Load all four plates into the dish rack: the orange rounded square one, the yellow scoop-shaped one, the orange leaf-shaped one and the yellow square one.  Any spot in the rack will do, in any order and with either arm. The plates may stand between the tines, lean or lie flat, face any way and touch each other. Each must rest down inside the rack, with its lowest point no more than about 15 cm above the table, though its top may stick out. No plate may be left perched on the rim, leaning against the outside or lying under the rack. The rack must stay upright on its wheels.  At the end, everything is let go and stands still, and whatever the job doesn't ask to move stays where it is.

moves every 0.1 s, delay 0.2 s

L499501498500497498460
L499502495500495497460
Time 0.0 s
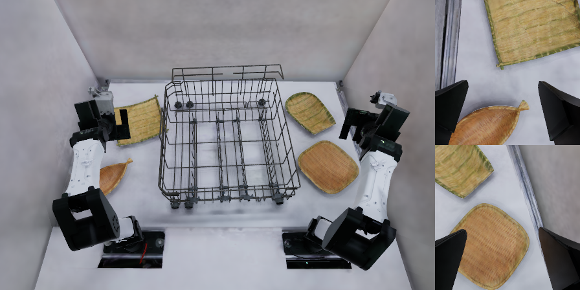C557 R620680383526555579596493473091 L406695392487565575599506511092

L498503492500492495464
L499504489500489493490
L498503486501486492494
L497501484502484491500
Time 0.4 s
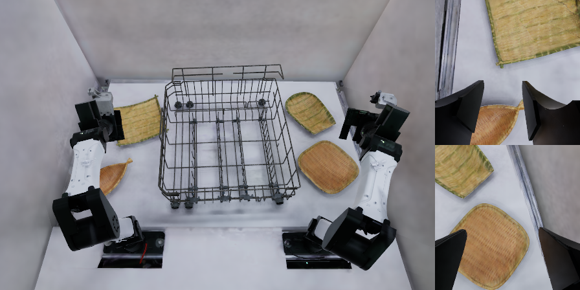C557 R620680383526555579596493473091 L406697391486566574599504515045

L495501481503481490500
L493503479503478488500
L492506474503473486500
L491508471503469484500
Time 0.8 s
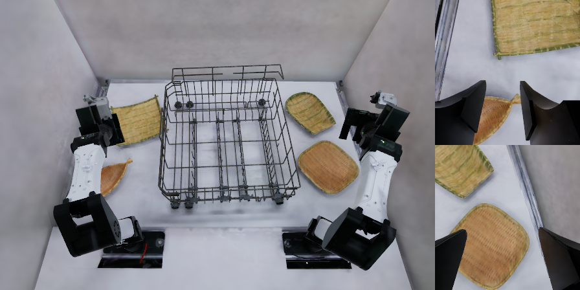C557 R620680383526555579596493473091 L406698387482567572596497527044

L491509467503466483500
L491509466503464482500
L491510465504462483500
L491512464504462483500
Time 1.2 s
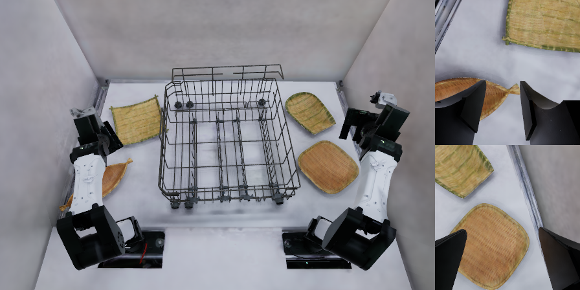C557 R620680383526555579596493473091 L404701378472569566582482554044

L491514463504461483500
L490514463504461484500
L491514464504460484500
L492514464505461485500
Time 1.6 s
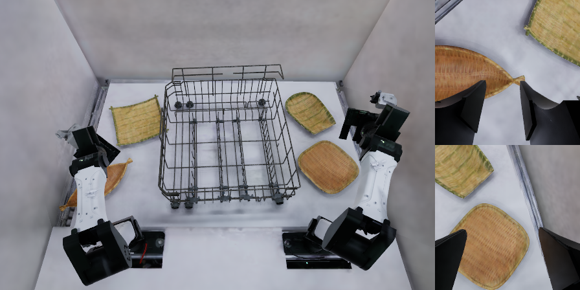C557 R620680383526555579596493473091 L402704369463572558560471575044

L492514464505460486500
L492515463505460486500
L492515465505461487500
L492516465506461488500
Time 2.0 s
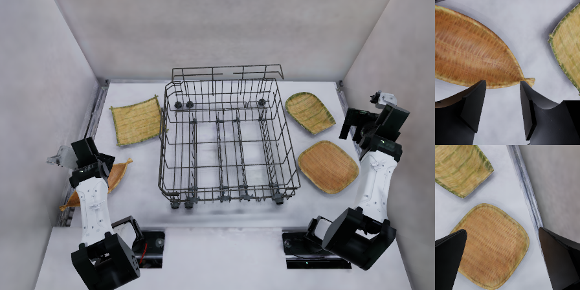C557 R620680383526555579596493473091 L400708359454575547526461588044

L493515468506464490500
L494514470506466491500
L493512474505469492500
L493512476505472493500
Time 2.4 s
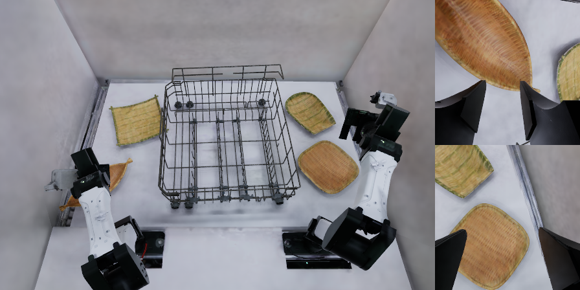C557 R620680383526555579596493473091 L399711351449578536491454588044

L494512479504475494500
L495512480504477495500
L495510483504479496500
L494510484503481497500
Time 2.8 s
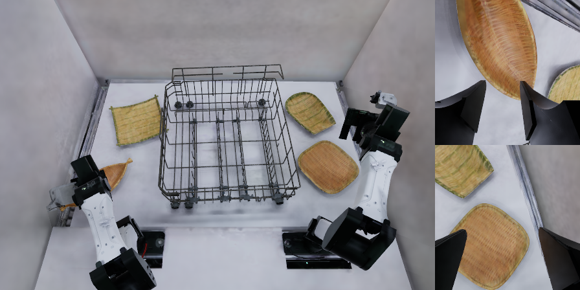C557 R620680383526555579596493473091 L398714345447580528466449579044

L494509486503482497500
L494509487503484498500
L495509488502485498500
L495508488502487498500
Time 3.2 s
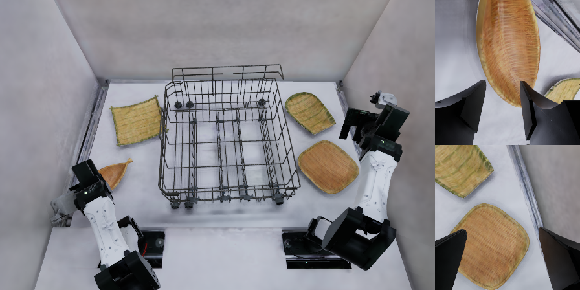C557 R620680383526555579596493473091 L397716343446580525454447571044

L495507490502488499500
L495507490502488499500
L496507491501490499500
L496507492501491499500
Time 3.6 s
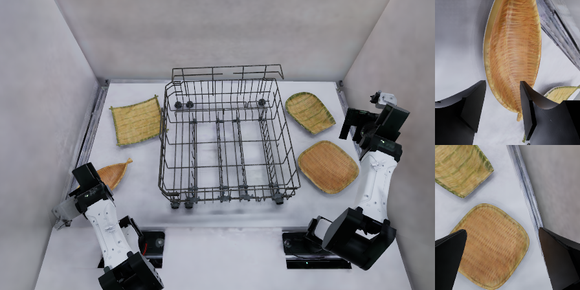C557 R620680383526555579596493473091 L396717341445580523446445564044

L495505492500493500500
L496504493499494501500
L496502495499496501500
L497502496499496501500
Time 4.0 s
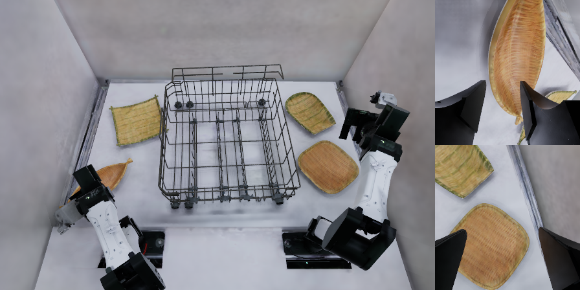C557 R620680383526555579596493473091 L396719340445581521442445560044

L497502496499497501500
L497502496499497501500
L497502496
L498501497
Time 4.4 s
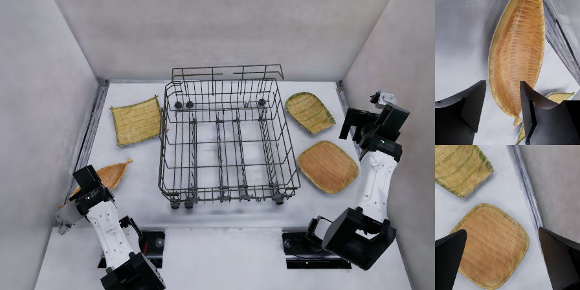C557 R620680383526555579596493473091 L395719340444581520441445559044

L499500498
hold
hold
hold
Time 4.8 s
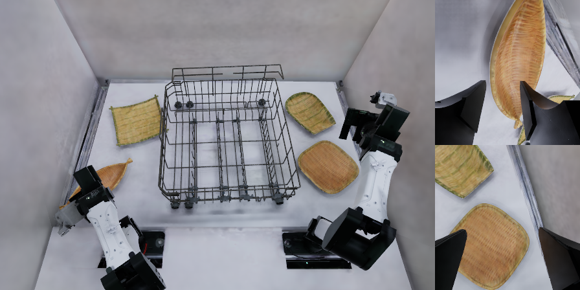C557 R620680383526555579596493473091 L395719339444580519441445559044

hold
L498505501501499500500
L496509502502498501500
L495516504502497501500
L493518507503496502500
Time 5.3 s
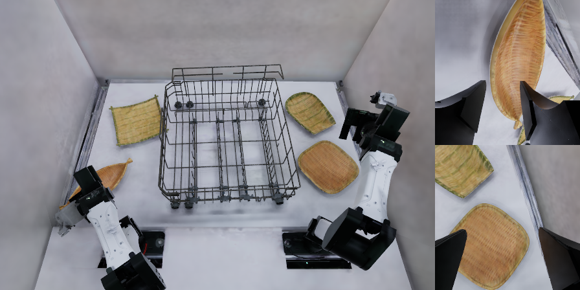C557 R620680383526555579596493473091 L395721339444580518440445558044

L491515511503497502500
L490512513502499502500
L489506515
L490504515502500502500
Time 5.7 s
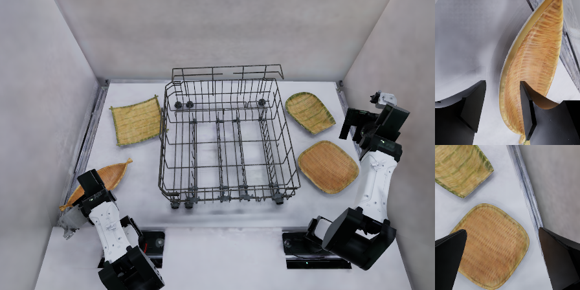C557 R620680383526555579596493473091 L394727339443581516438446556044

L492502513
L494500511501501501500
L497499508501501501484
L499499505501501501484
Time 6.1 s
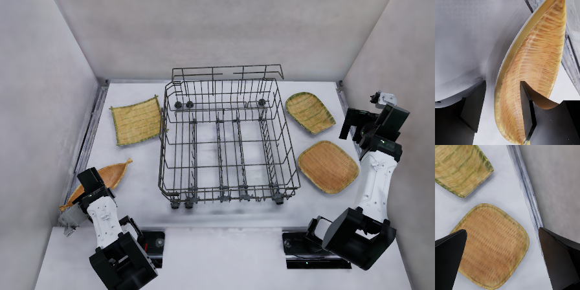C557 R620680383526555579596493473091 L392730341444581514437446556044

L501498504502501501473
L502499503502501501483
L503500502502501501476
L503501501501501501486
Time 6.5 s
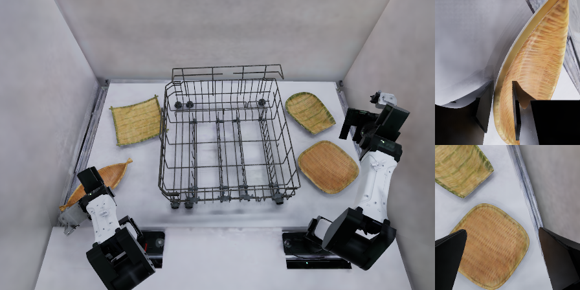C557 R620680383526555579596493473091 L392731341444582514437447556019

L504503499499501500491
L506507496497502498494
L506505496498501498494
L506505496498501498494
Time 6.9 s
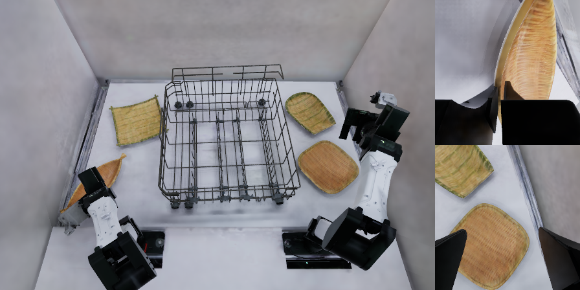C557 R620680383526555579596493473091 L391729343441579517438443554007

L507502495497501497494
L508500493496501496494
L509494493495501496494
L509488492495501495494
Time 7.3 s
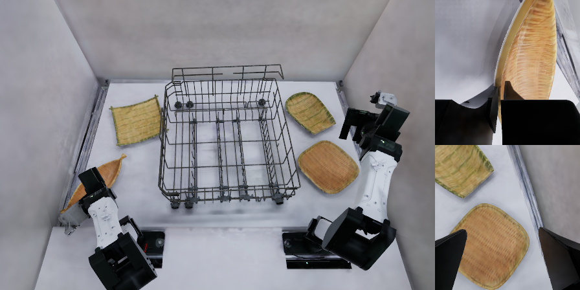C557 R620680383526555579596493473091 L391729342441579517438443554007

L511477494495503494494
L511467498497504494494
L519452510500510491494
L527441520502515487494
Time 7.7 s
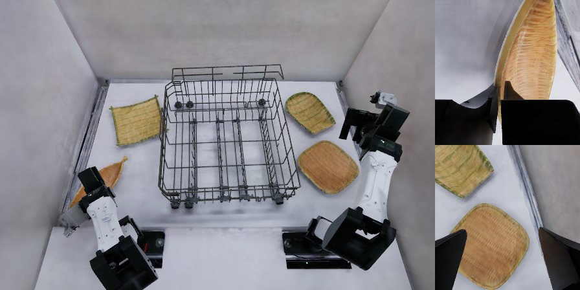C557 R620680383526555579596493473091 L394728339445583512436449558007

L536431529503522484494
L544427534503528481494
L550429534502532481494
L553430533501535481494
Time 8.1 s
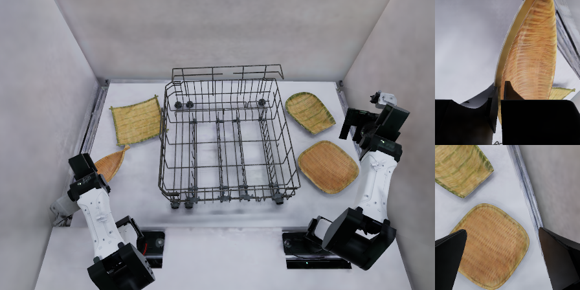C557 R620680383526555579596493473091 L398709344453586519439453563007

R498503498500500503460 L554433531502538485494
R495506495501499507460 L554435529502539488494
R492511491501500511465 L552443525503541492494
R491513487502500515493 L550450523502541495494
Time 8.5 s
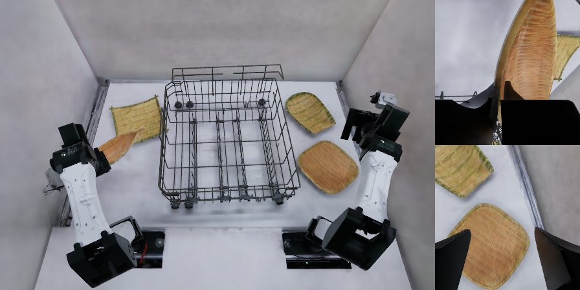C557 R620680383526556579596494473053 L411687357476592531457461582007

R487515482503500520500 L547458520503542499494
R484515479504500523500 L546461519503542501494
R482519474504502528500 L544465518505542503494
R479523471504502532500 L543468517505541504494
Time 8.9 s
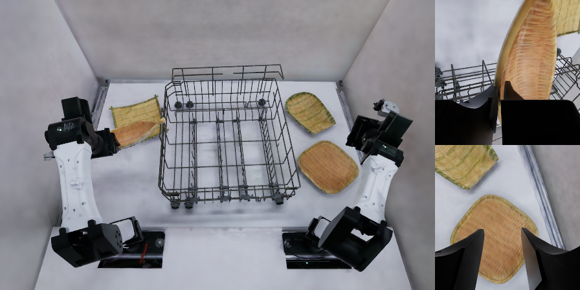C557 R619686378520559578596506471046 L422676363488592537485462591007

R479526468504504535500 L542472516506541505494
R478527467504505536500 L542474516507541506494
R477525468504506536500 L541478516507541507494
R477523469505507536500 L540480516507541507494
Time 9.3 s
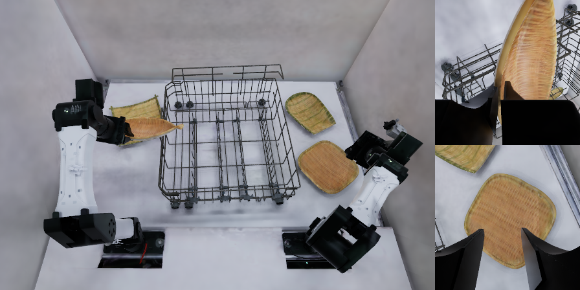C557 R617694368510561578587532464046 L433669369497592540522461590007

R478522471505508535500 L540484516507540508494
R478522472505508535500 L540487516508540508494
R480520475505509534500 L540492515507540508494
R482520478506509533500 L539495516507540509494
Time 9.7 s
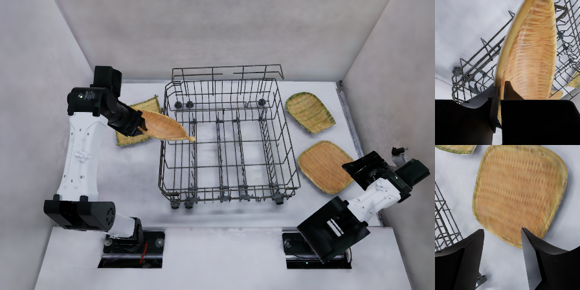C557 R615704357501562579567558454046 L443667373504591541556464575007

R483517481506508529500 L539500518507540509494
R484514485506507525500 L540505519507540509494
R486510489507506521500 L540511519507539509494
R487508491507505518500 L540513520507538508494
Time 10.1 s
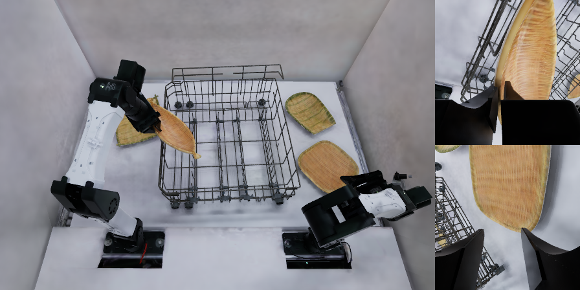C557 R613712349494560580539575447046 L454670376510592537582471549007

R489506494507504516500 L537515519507534507494
R490504496507503514500 L534517517506531506494
R490502498508503512500 L529516514506526504494
R491502499508503511500 L525516511504522503494
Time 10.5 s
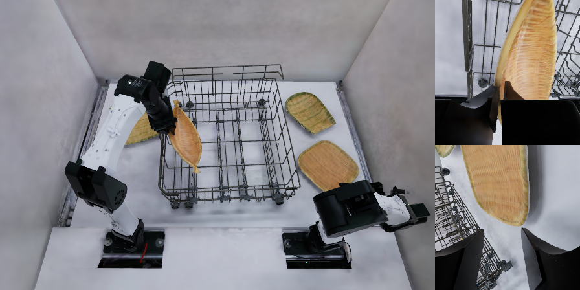C557 R612717345491557582520581446046 L465678380512594533597482516007

R491501500507502510500 L521514508503517502494
R492500501507502509500 L518512507502514501494
R493497502507501506500 L515506505502510499494
R494495502506501504500 L512501504502508498494
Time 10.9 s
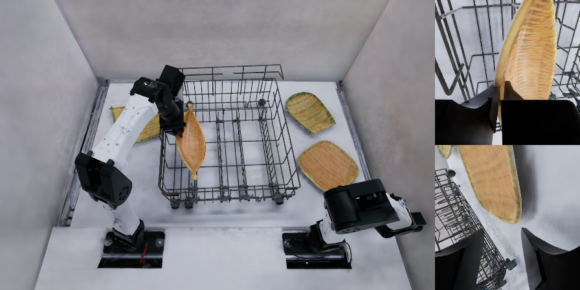C557 R611720344489555583511584446046 L469684381512594531599487501007

R496493503506500502500 L510498504503506497494
R496493503506500502500 L510497503503505497494
R496493503506500502500 L510497503502505497494
R496493503506500502500 L510496502502504497494
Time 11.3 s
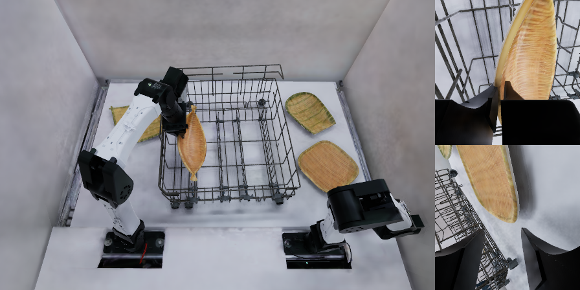C557 R610720344489554584509584447046 L470686382512594531599488497007

R496494503505500502500 L509496502502504497494
R496495502503499503500 L507496502502503497494
R496497501 L505496501501502498494
R498498500 L503497501
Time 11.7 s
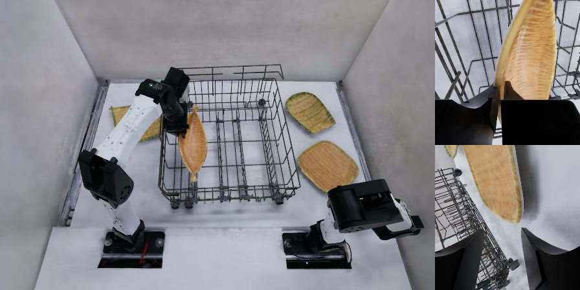C557 R610719344489550586509586451046 L471686382513594532599488495007

R500499500 L502497500
L502497500
L501497501
R502500500 L501497501
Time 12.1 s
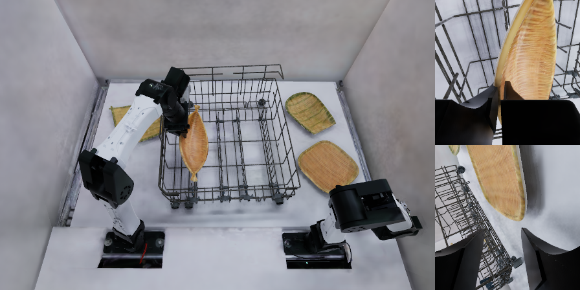C557 R609719344487549586507587452046 L472685382515594532599487493007

R502500500 L500499500
R502500500
R502500500 L499501498
R502500500 L499501498
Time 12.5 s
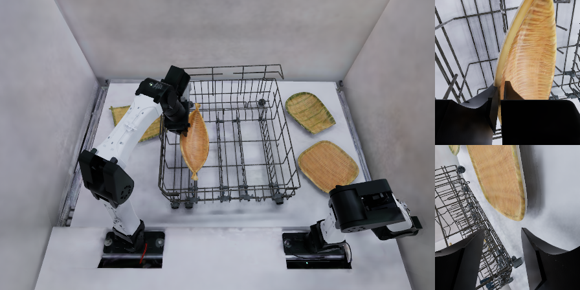C557 R609719344487549586507587452046 L472684383516593533599486493007

R502500500 L499501498
R502500500 L499501498
R502500500
R502500500
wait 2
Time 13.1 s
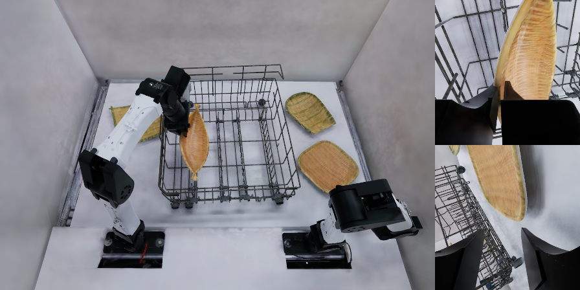C557 R609719344487549586507587452046 L472685382515593532599486493007

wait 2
R503505500500501498500 L499502500500498503494
R505510501 L499503501500497506494
R505514502 L500504501500496510494
R501517503 L501504503500495513494
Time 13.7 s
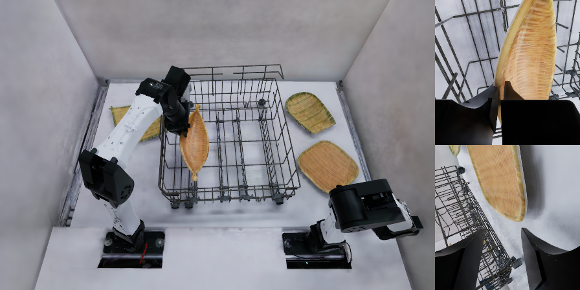C557 R610719345488549586508587452046 L472685382515594532599487493007

R498517504 L502505505501493516494
R494517506 L503507506502492519494
R492515507 L511517510503492521494
R492514508 L518527514505493521494
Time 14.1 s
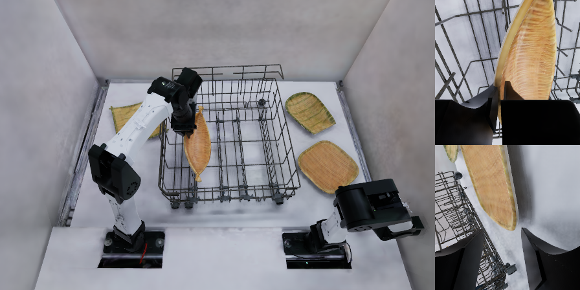C557 R612723345490549586510587452046 L476687383502595532600499494007

R492512508 L516538513504494518494
R492512509 L511545510503495513494
R492511509500501503500 L502540508504495509494
R493510510500501503500 L496536506503495506494
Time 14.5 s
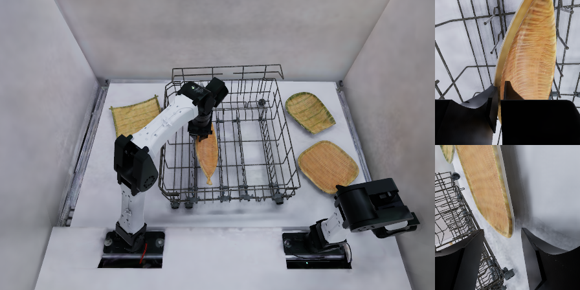C557 R612725348489549586510587452046 L485698384487594532599516494007

R492509509499501503500 L495529506503496505494
R492508509 L495525506503496504494
R492507508 L495520505503497504494
R492507507 L494517503502498504494
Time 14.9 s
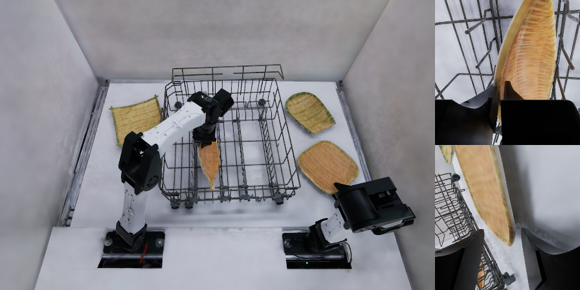C557 R611726351489549587509587452046 L485706384483594531598519496007

R493507505 L494512502502498504515
R493506504 L493509501501498504515
R494506504 L493508501501498504525
R494505503 L494508500501498504513
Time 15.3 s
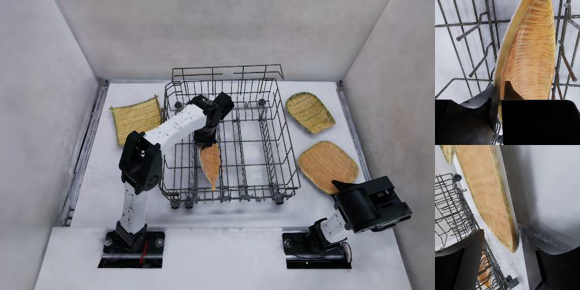C557 R610727353488548587507588452046 L485709385483593532598519497013

R493506502499500499500 L493501494499498505509
R493506501 L492494488498498506500
R493507499499499500483 L494479484498497506500
R493508498498499500483 L496465483499496504500
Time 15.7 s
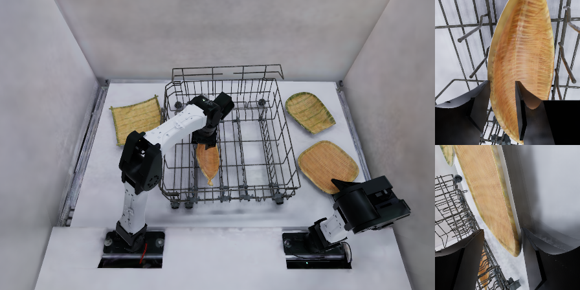C557 R610727354488548587506588452046 L485709385482593532598520497032

R494510497498500500472 L483447489504488500500
R494511496499500500483 L466439493506480498500
R494511496499499500474 L446436497509473494500
R494511495499499499485 L435428502513469490500
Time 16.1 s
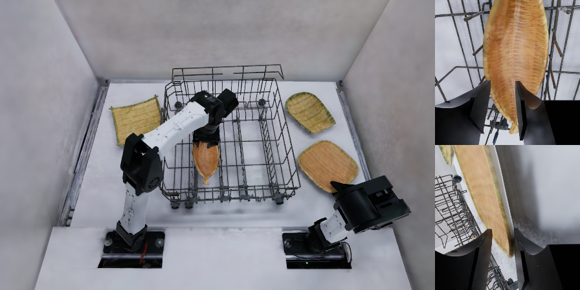C557 R610728354488548587506588452020 L487700382482593533598519501032

R494509496499499499492 L430432505518467486500
R494510495499500499494 L433440507520468484500
R494508495498500500494 L438459507519470483509
R494507495498500500494 L441478510518472482509
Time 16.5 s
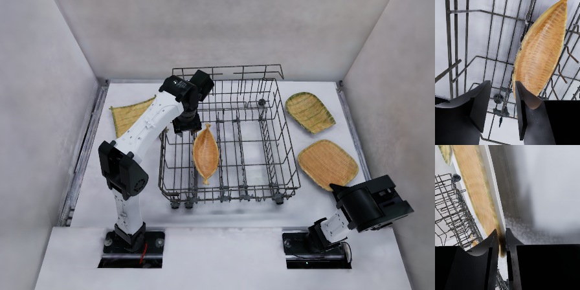C557 R610729355487548587507588453007 L471682384483591538595505530032

R492504495 L445495514518474480507
R491502494497500501494 L448503518520476478500
R491498494497500502494 L450508521524478476500
R491495494497500502494 L451510524528480476500
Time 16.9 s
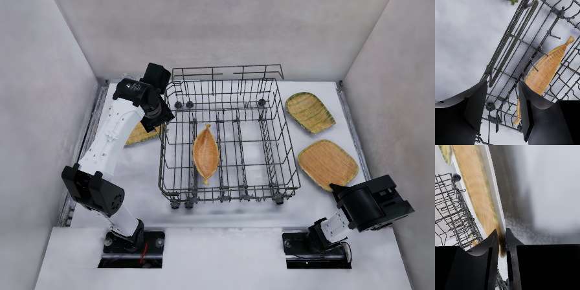C557 R610729354487548587507588453007 L448677385484587548579482559041

R492491494497500502494 L451515526531482476500
R493487495 L451518528533483477500
R494478496498500502494 L452520528534485479500
R494471497 L453519527534487482500
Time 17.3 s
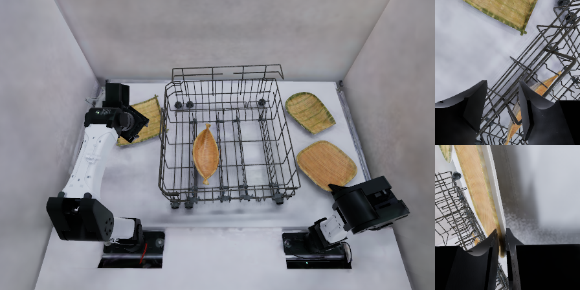C557 R608727353486549586505587451007 L432685386488580558558458570041

R493460497501502507494 L457516526534490485500
R491451496502504512494 L458512524535491487500
R490436497505507517494 L461510521533493490500
R488422500508509520494 L463510518530493491500
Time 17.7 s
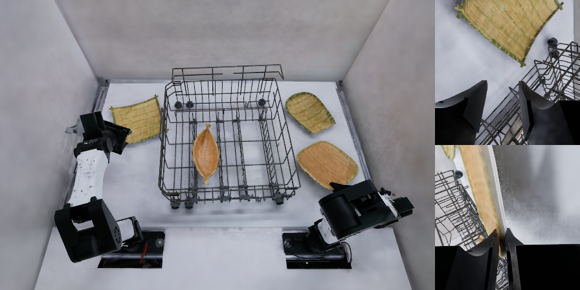C557 R607720352486552584502585448007 L416701388489569571534435568041

R481413505511505521494 L469509516526495493500
R473407510513501521494 L474511513522496494500
R462410514512491516494 L481507510519498496500
R453414516511483511494 L484503509517498497500
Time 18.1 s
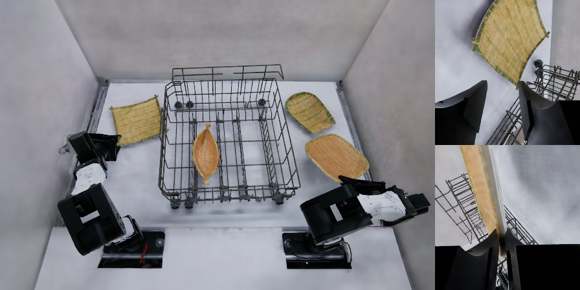C557 R607698352488550586490585449007 L404712390487555582516419557041

R444423516511474503494 L487500508514499498500
R442432514511471499494 L488500506512499499500
R442447510510469496494 L490500504510499499500
R443457507510469493494 L492501503509499499500
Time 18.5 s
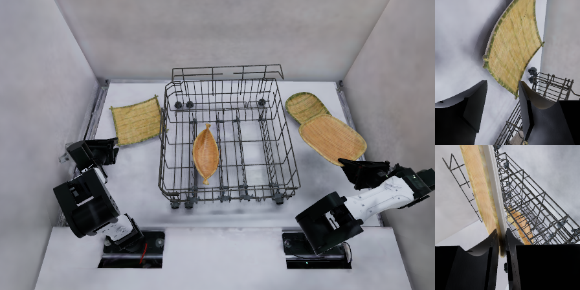C557 R597679356473547584498587450007 L400717392487549586510414550041

R444471504508469492494 L494502501507499499500
R445482502505469491494 L496503500506500499500
R446493499503469491494 L496500499505500500500
R448500498501469490494 L497498499504500501500
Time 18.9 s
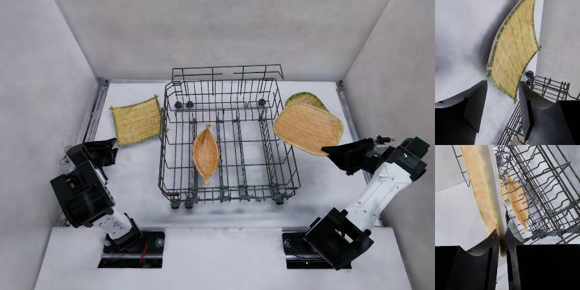C557 R579668359450547573520588458007 L398719392487546588507412547041

R453506498500473491494 L498496499504500501500
R457509499501475492494 L498496498504500501500
R466510500502481493494 L499497498503500501500
R472511502502485494494 L499498498
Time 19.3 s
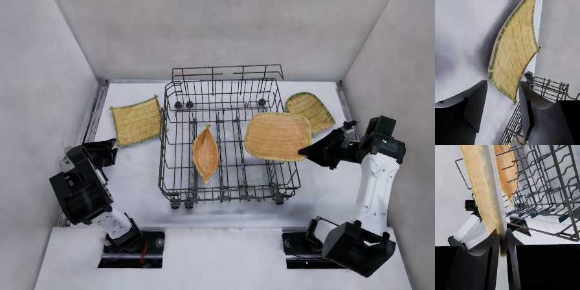C557 R561670356432554550542584466007 L398720393487545588506411546041

R479511503501490496494 L499498498
R483511502501492497494 L499498499
R490507503501496499494
R494505503
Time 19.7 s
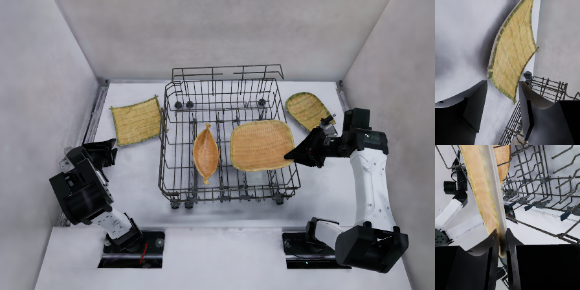C557 R552674354428560536553580472007 L398720392486543589506411544041

R497503504
R497502504
R497502503502499502494
R496502503502499502494
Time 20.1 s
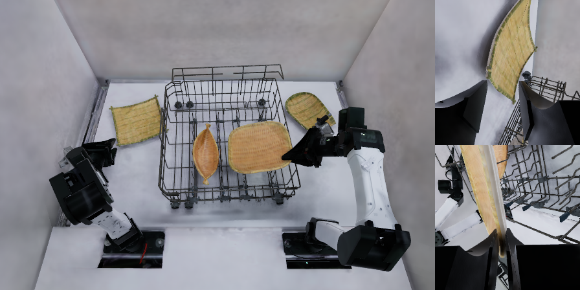C557 R551675354429561534555579473007 L398719392486542590507410543041

R496501502502499502494
R497499501502499502494
R498497501
R498496500
